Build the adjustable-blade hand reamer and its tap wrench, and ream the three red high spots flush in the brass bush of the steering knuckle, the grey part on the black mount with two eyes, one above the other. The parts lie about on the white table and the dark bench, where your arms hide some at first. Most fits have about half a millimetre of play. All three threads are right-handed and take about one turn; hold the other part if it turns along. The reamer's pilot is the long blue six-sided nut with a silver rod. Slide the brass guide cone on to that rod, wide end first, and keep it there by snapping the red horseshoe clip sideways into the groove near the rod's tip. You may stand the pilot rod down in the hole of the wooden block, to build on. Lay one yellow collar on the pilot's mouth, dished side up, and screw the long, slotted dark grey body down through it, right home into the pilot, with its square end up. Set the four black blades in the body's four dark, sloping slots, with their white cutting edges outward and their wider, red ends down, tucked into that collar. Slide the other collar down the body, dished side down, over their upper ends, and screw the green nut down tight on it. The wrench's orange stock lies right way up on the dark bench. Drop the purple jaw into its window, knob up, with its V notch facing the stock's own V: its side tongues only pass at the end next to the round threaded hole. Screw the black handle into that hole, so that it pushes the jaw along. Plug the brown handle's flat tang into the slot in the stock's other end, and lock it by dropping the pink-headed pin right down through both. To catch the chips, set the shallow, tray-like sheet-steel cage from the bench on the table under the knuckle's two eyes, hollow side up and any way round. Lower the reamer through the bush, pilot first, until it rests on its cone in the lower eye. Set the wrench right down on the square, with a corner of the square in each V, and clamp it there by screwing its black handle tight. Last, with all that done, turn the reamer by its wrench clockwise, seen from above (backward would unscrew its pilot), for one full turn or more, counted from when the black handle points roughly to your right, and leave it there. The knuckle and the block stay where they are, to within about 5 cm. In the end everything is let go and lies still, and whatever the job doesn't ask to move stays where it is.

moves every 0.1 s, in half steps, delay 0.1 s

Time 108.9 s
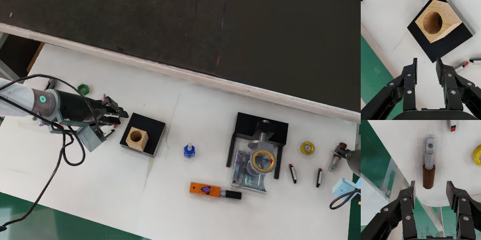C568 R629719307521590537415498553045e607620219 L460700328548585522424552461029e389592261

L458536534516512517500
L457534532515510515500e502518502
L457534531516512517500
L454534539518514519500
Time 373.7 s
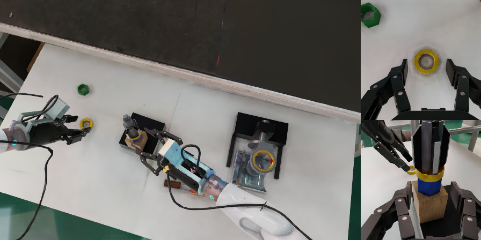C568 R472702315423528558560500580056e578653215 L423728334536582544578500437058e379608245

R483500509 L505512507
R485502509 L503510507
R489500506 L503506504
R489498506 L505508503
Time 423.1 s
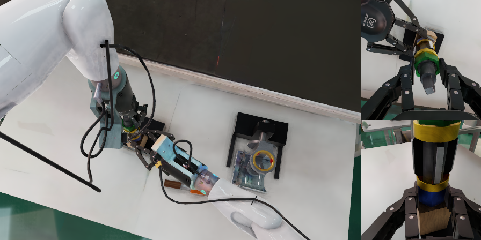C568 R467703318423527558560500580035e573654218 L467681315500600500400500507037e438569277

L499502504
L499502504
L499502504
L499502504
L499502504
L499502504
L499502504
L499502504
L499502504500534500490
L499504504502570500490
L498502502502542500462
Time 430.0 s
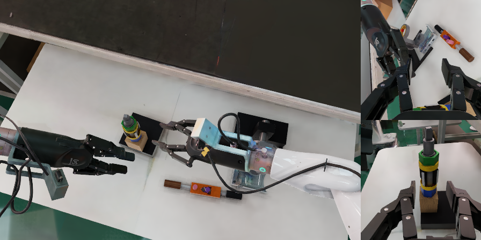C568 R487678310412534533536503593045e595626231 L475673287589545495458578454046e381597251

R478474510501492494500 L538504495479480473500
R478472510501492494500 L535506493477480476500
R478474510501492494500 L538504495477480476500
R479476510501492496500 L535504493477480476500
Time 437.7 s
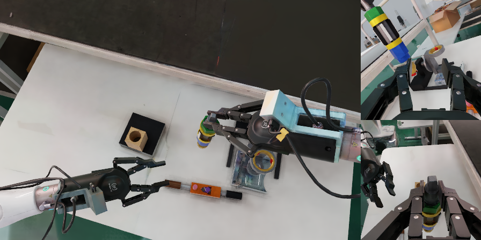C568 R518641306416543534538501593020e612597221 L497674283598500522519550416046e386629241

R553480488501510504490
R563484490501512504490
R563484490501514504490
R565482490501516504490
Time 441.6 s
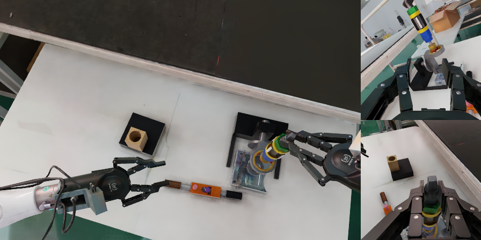C568 R559651299431546557564500577020e620598192 L497674283598500522519550416046e386629241

R498528498
R500528500
R500530498
R497526496
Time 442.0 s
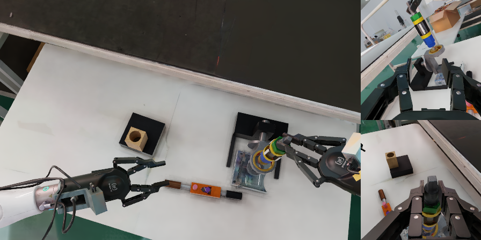C568 R559656299431546557564500577020e620600192 L497674283598500522519550416046e386629241

R498520498
R498520498
R498518498
R498520498
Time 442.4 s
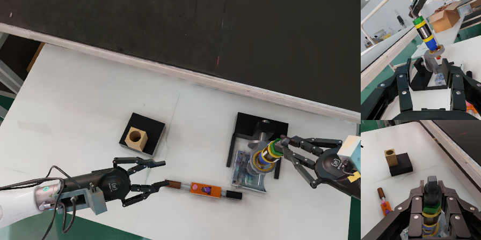C568 R559660299431546557564500577020e620601193 L497674283598500522519550416046e386629241

R498516498
R497510496
R497506496
R498504498
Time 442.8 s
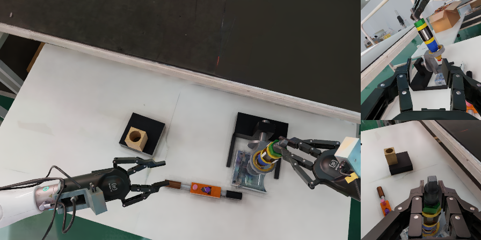C568 R559662299431546557564500577020e620602193 L497674283598500522519550416046e386629241

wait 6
R500502498
R500506498
R500510498
R500510498
R500510498
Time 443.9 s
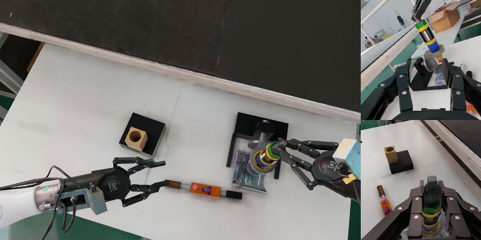C568 R559663299431546556563500577020e620602193 L497674283598500522519550416046e386629241

R500510500
R500510500
R500512500
R500514500
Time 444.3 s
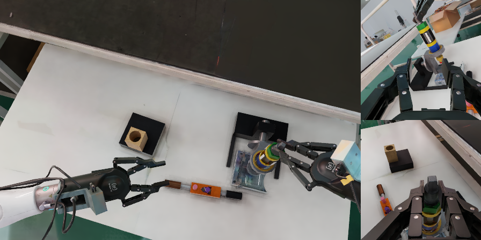C568 R559665299431546556563500577020e620603194 L497674283598500522519550416046e386629241

R498514502
R498512500
R498512500
R500514500
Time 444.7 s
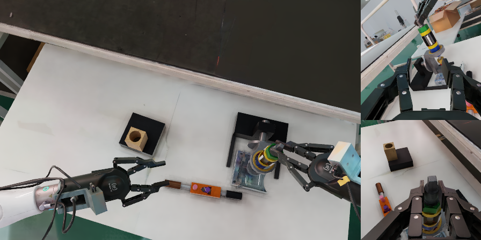C568 R559668299431546556563500577020e619604194 L497674283598500522519550416046e386629241

R498508500
R498502500
hold
hold
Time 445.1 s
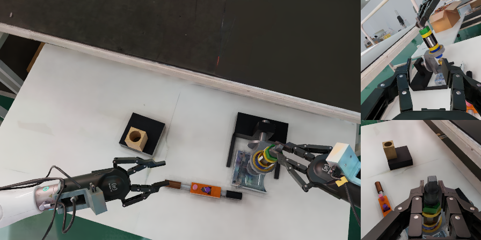C568 R559670299432546556564501577020e619605194 L497674283598500522519550416046e386629241

R498502500
R498504500
R498506502
R500506502
R500508502
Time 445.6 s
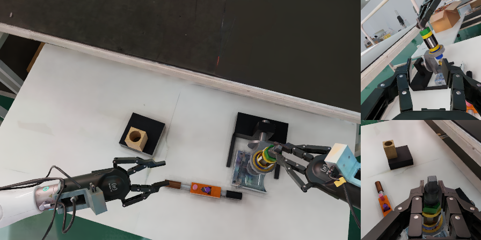C568 R559671299431546556564501577020e619605195 L497674283598500522519550416046e386629241

R500510500
R498512498
R498512500
R500512502
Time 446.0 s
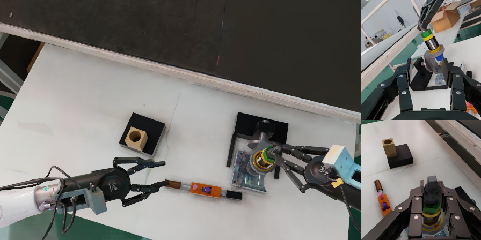C568 R559673299431546556563501577020e619606195 L497674283598500522519550416046e386629241

R500512502
R498508500
R498508498
R500508500
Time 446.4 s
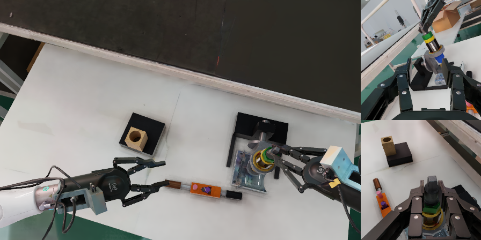C568 R559675299431546556564501577020e618608196 L497674283598500522519550416046e386629241

R500506500
hold
hold
hold
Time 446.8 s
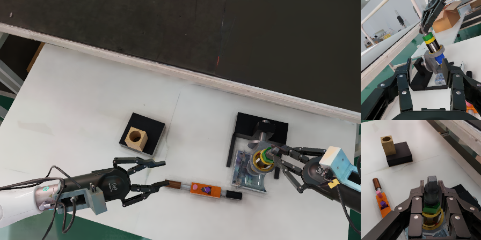C568 R559676299431546556564501577020e618608196 L497674283598500522519550416046e386629241

R500506500
R500510500
R500514500
R500518500
R500518500
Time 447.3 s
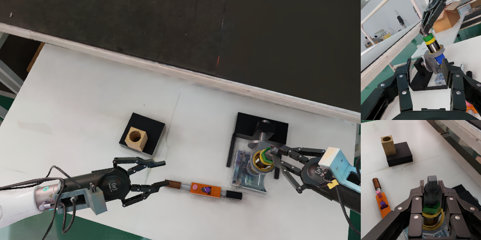C568 R559677299431545556563501577020e618609197 L497674283598500522519550416046e386629241

R500516500
R500516500
R500514500
R500508500
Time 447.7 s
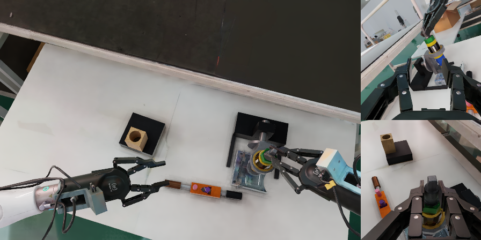C568 R559680299431546556563500577020e617610197 L497674283598500522519550416046e386629241

R502506500
R502506500
R500504500
R500504500
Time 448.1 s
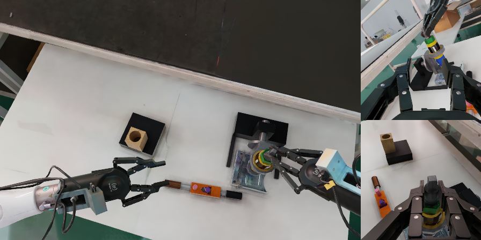C568 R559680299431546556563501577020e617610197 L497674283598500522519550416046e386629241

R502504500
R502504500
R502504500
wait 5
R500504500498498500516
R500504500498498500516
R500502500500500498514
R501502494
R503504493
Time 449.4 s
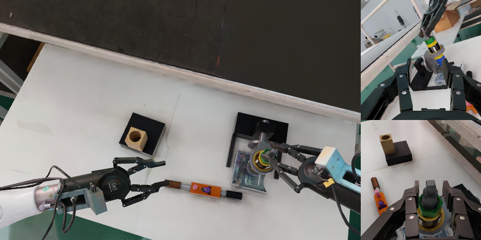C568 R558680300431546556563501577035e617611198 L497674283598500522519550416046e386629241

R501504496
hold
hold
hold
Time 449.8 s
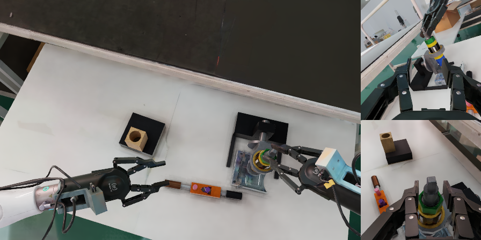C568 R559680299431546556563501577035e617610197 L497674283598500522519550416046e386629241

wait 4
R515492491
R527484481
R536476473502498498521
R535472471506496497521
R529472468510488488514
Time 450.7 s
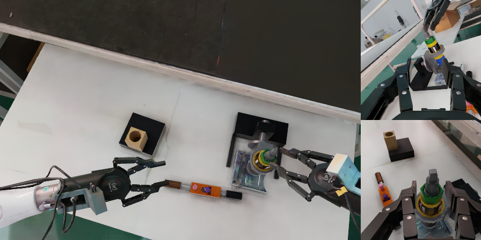C568 R563677294431547555562500578047e618608195 L497674283598500522519550416046e386629241

R518476464515482481500
R512472465518478478500
R511474461518478476500
R511472463518476476500
